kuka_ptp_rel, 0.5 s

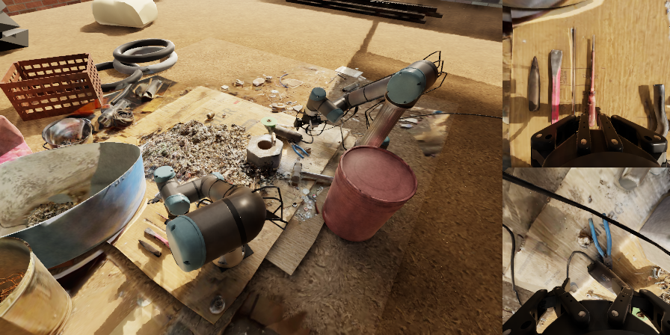R joints 98 -101 141 -148 -102 32, 376 -313 113, 32 -16 -93, 42 91 -1, 88. L joints 86 -122 155 -120 -91 153, 201 562 45, -5 -2 -100, 39 -92 0, 17. Camera -548 702 1042, 60 -41 -68, -56 -83 0

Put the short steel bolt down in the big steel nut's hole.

L: PTP_REL {A1 0.18, A2 0.69, A3 -0.36, A4 -0.06, A5 -0.22, A6 -0.14}
L: GRIP(17.5)
